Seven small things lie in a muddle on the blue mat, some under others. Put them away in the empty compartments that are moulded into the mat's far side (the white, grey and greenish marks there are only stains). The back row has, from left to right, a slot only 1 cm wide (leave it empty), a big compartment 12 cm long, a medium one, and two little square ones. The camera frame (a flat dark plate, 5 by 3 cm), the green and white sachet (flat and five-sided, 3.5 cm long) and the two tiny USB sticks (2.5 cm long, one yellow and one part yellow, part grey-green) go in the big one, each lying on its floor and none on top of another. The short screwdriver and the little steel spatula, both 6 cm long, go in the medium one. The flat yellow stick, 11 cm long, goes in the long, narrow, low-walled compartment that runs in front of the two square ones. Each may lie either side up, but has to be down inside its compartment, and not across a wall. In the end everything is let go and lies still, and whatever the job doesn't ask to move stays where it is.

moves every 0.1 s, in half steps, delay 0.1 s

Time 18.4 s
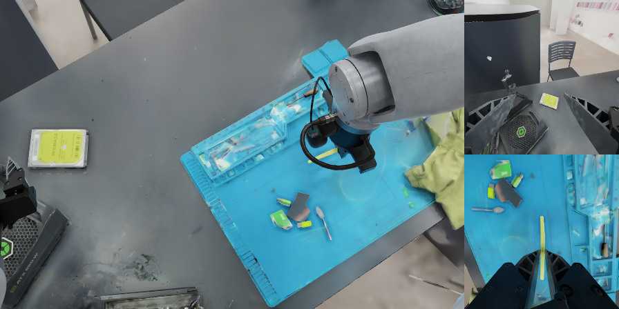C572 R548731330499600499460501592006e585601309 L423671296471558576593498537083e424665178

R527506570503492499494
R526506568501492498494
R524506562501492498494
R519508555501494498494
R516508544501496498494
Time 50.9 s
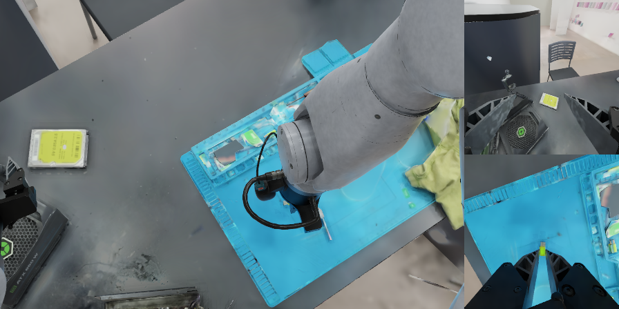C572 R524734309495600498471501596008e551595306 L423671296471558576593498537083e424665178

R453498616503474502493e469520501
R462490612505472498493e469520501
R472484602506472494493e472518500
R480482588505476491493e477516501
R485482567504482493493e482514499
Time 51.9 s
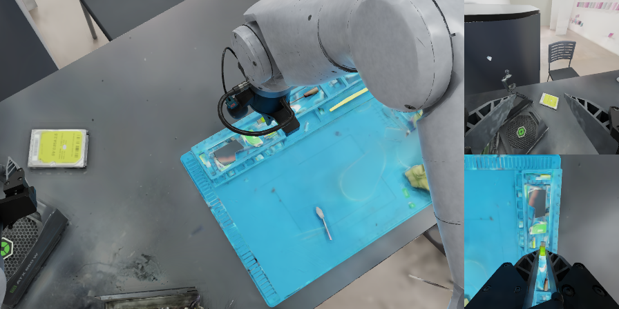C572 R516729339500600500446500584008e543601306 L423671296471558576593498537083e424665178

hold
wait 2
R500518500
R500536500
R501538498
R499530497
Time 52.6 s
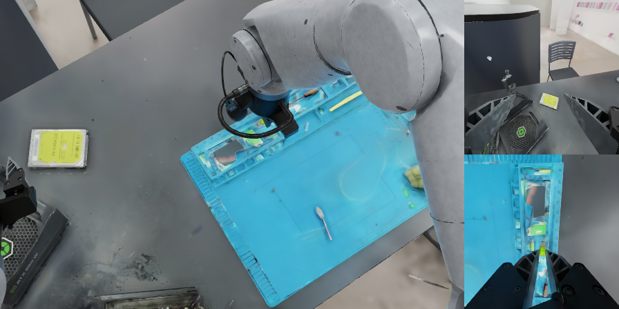C572 R516734339500600500446500584008e542603307 L423671296471558576593498537083e424665178

R498520499
R498516499
R497508501500500500514
R498504499500500500505
hold
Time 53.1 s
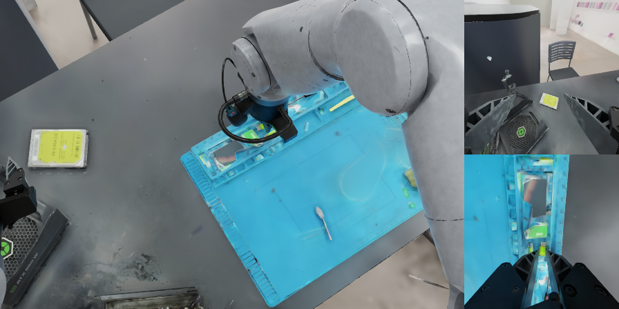C572 R516737339500600499446501584015e541607308 L423671296471558576593498537083e424665178

hold
hold
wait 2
R500488500
R500474500
R499456502
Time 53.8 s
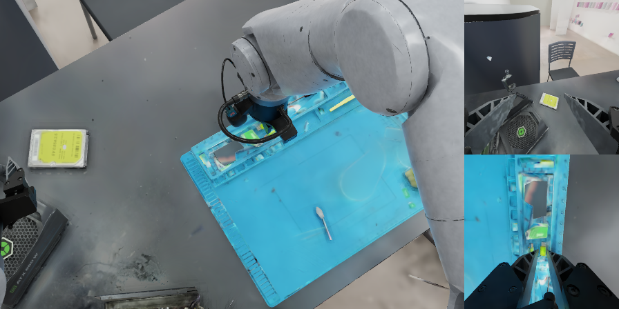C572 R515735339500600499446501584013e542605308 L423671296471558576593498537083e424665178

R501446503
R500464504
R502486505
hold
hold
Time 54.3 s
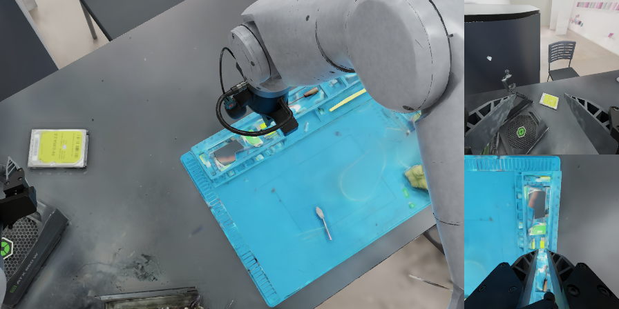C572 R515729339500600500446500584013e543600306 L423671296471558576593498537083e424665178

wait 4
R503500499501498498500e498498499
R514504496505490496500e499496497
R527508492507482492500e498494496
R538512485507474488500e496492495
R543512481508466486500e494492494
R547512474508458486500e493488492
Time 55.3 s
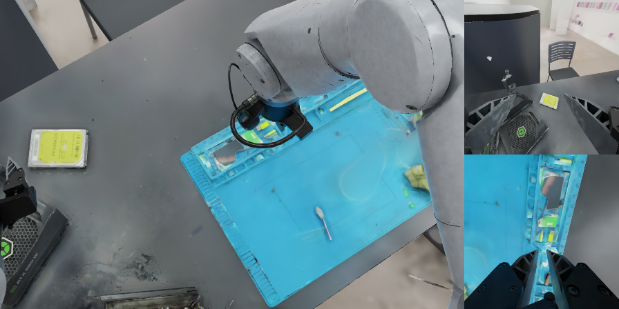C572 R523731337507600506431501573013e542598305 L423671296471558576593498537083e424665178

R547512469508452486500e492486491
R545512461504448489500e492486491
R541510452502444492500e493486489
R537506443499442493500e493484489
R532504431494442494500e493484489
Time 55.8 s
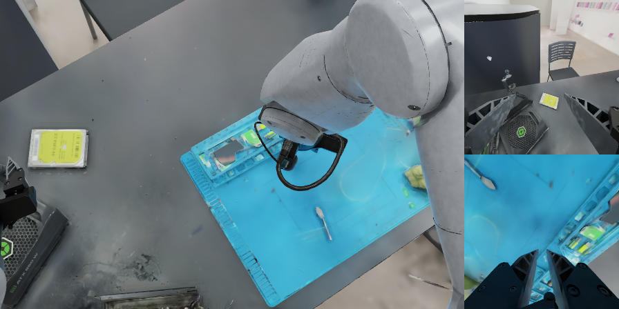C572 R534734328511598515405505532013e541595303 L423671296471558576593498537083e424665178

R525504424491444500500e493486489
R522502416487446502500e493486489
R523500412486450501500e493486489
R519496414485456503500e493488489
R516494419484462505500e494490490
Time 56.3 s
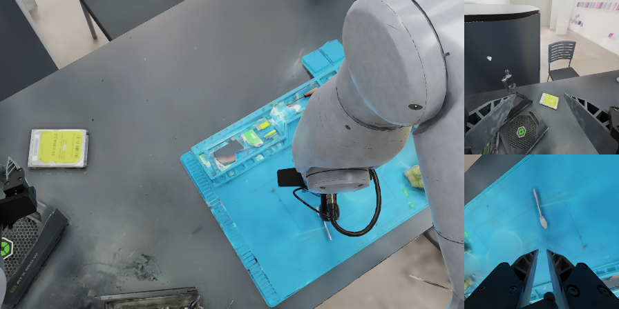C572 R539734307503600508401504485013e540592301 L423671296471558576593498537083e424665178

R514494430486470504500e495492493
R511494444489478503500e496494495
R505496466493486501500e498496496
R502498488e498498499
hold
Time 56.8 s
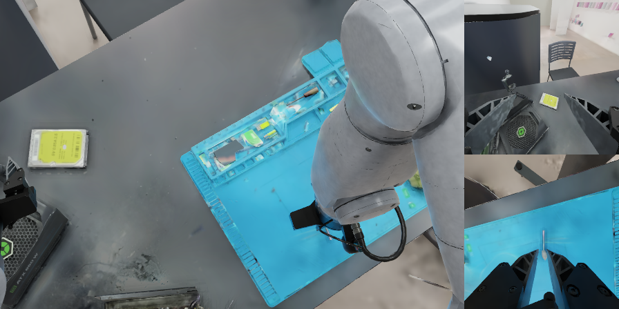C572 R541733296500600500405500469013e539591300 L423671296471558576593498537083e424665178

hold
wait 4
R498510499
R497520501500498500500
R497522501
R500520500
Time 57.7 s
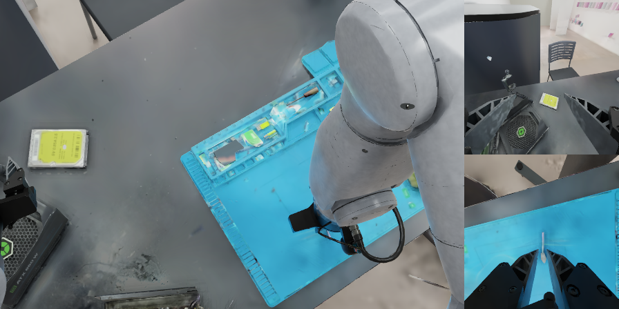C572 R541736296501600500406501467013e538593300 L423671296471558576593498537083e424665178

R500516500
R499512502
R499508502499500502487
R499504502499500502487
hold
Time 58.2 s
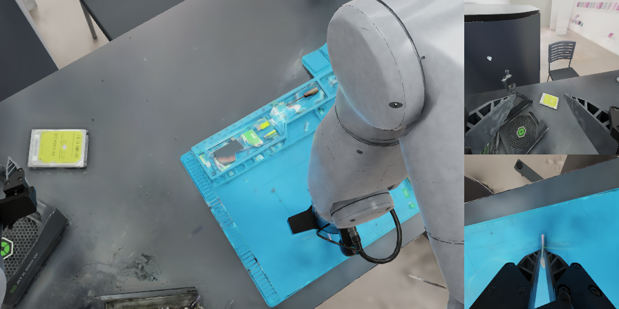C572 R541738295500600499406500467003e538595301 L423671296471558576593498537083e424665178

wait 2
R501494503
R501486503
R499466502
R500450500
R500464504
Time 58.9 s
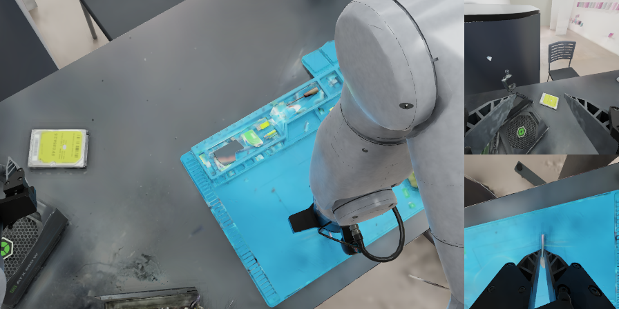C572 R541732295500600499406500467003e539592300 L423671296471558576593498537083e424665178

R499486506
hold
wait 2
R501500507503504499497e500500500
R496504528506512497497e502504504
R491508557511524497497e506510510
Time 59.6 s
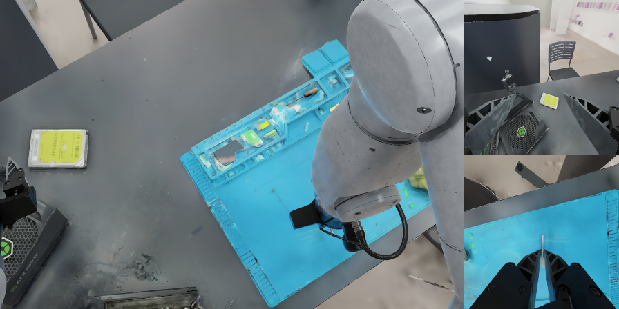C572 R541731298502600501404502471003e540589299 L423671296471558576593498537083e424665178

R484512581514534496497e510514515
R485512595515544497497e514520520
R484510601514554499497e518522522
R486510602511560497497e519526523
R481508598507564499497e520528525
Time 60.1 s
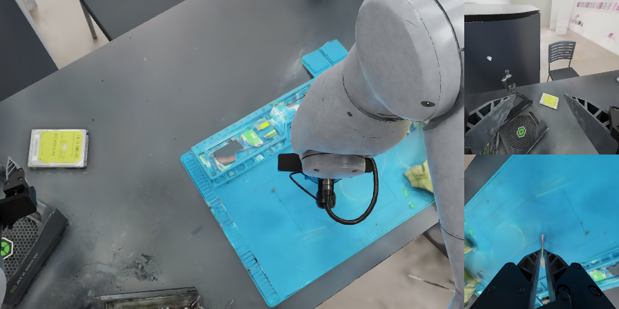C572 R538733321509599511401507514003e543593302 L423671296471558576593498537083e424665178

R477504588504566505497e521530524
R476502578501564507497e522528522
R474500570499560511497e522528522
R470498561495556513497e521526519
R470496552492548514497e519524515
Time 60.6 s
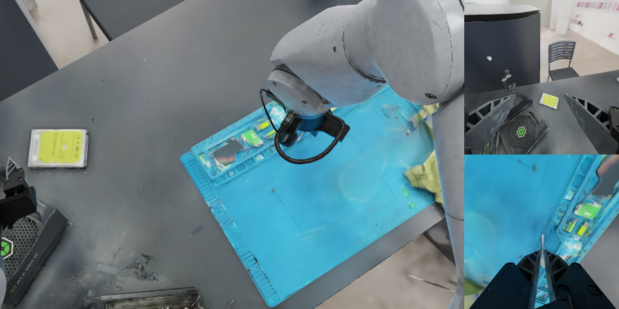C572 R532733339508600505424503564003e548599307 L423671296471558576593498537083e424665178

R471494543494540515497e516520512
R478494531496530511497e513514510
R487496518496516507497e509510505
R495500509498506503497e505506503
hold
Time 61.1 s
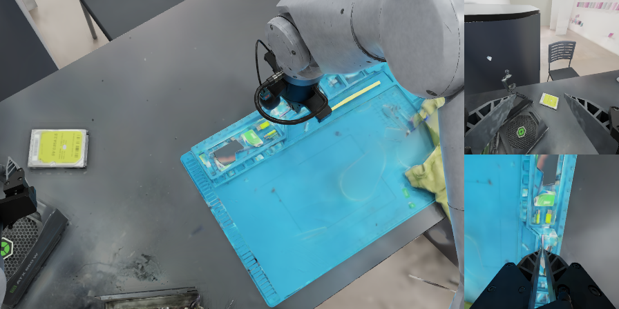C572 R527732346500600500439500579003e550603310 L423671296471558576593498537083e424665178

hold
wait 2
R500512500500506500497
R502524501500508500497
R503528499
R503524499
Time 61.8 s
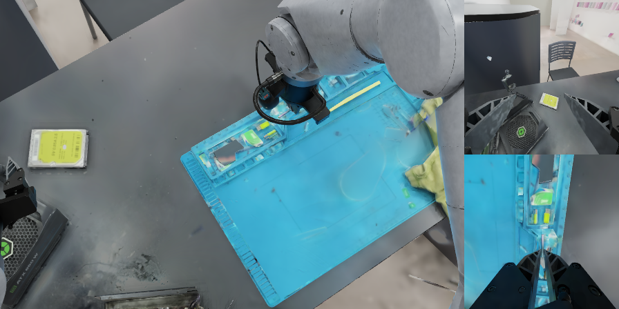C572 R528735346500600500442500581003e550605310 L423671296471558576593498537083e424665178

R501518498
R500514500
R500508500500502500514
R500502500500502500506
hold
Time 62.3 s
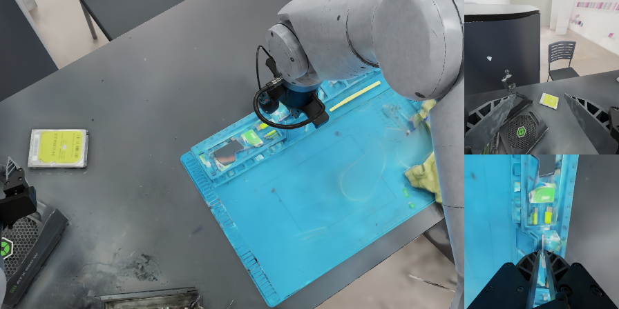C572 R528738346500600500443500582011e550607311 L423671296471558576593498537083e424665178

hold
hold
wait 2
R500486500
R500472500
R498470503502500501537
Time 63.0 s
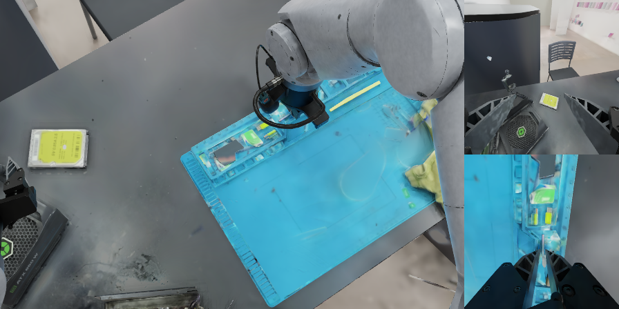C572 R528735345500600499443501582008e550606311 L423671296471558576593498537083e424665178

R501474503502500501537
R502486501501500498524
R502494501501500498506
hold
hold
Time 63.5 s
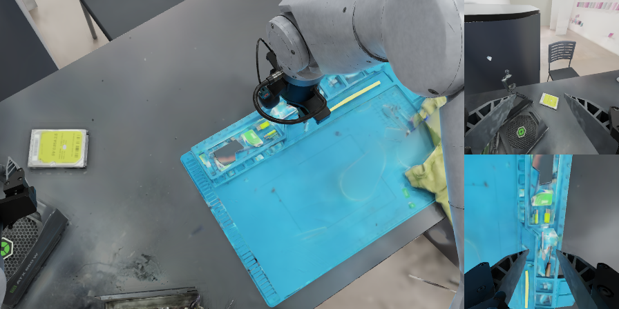C572 R528732345500600500443500582044e553600309 L423671296471558576593498537083e424665178

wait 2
R507478495e515482497
R517432478e550442485
R517396459e580416472
R506406462e572428470
R497452480e539466483
R498486496
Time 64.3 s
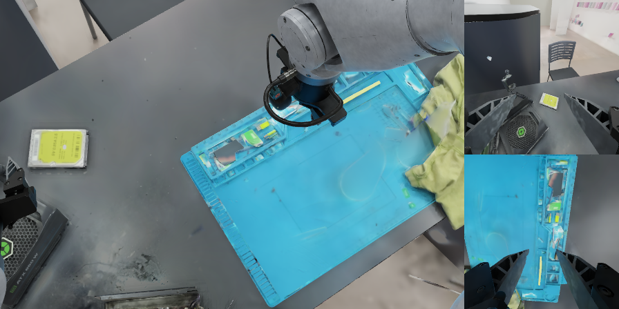C572 R531716339501600500443500582044e562590305 L423671296471558576593498537083e424665178

hold
hold
hold
hold
hold
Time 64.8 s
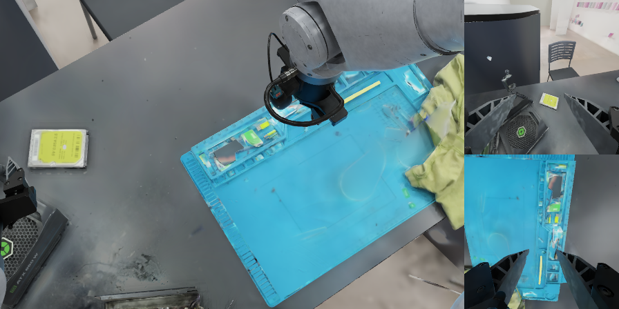C572 R531716338500600500443500582044e564589305 L423671296471558576593498537083e424665178

hold
hold
hold
hold
hold
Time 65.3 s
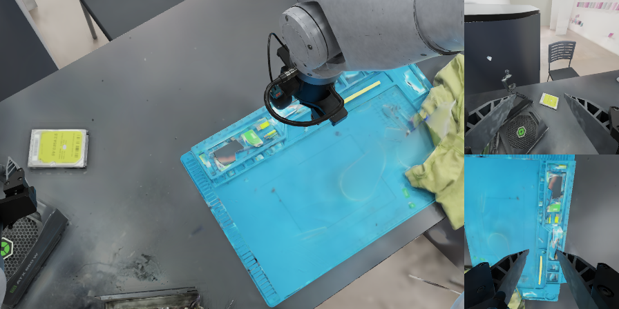C572 R531716338500600500443500582044e564589305 L423671296471558576593498537083e424665178

hold
hold
hold
hold
hold
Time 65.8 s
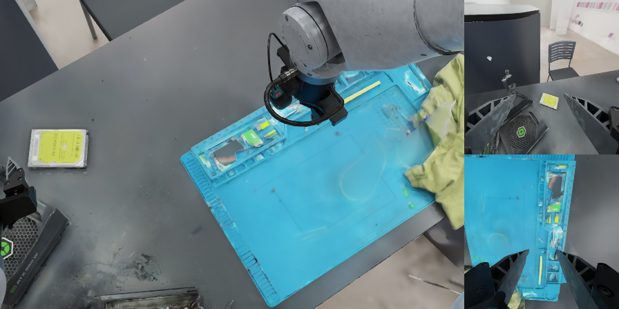C572 R531716338500600500443500582044e564589305 L423671296471558576593498537083e424665178

done
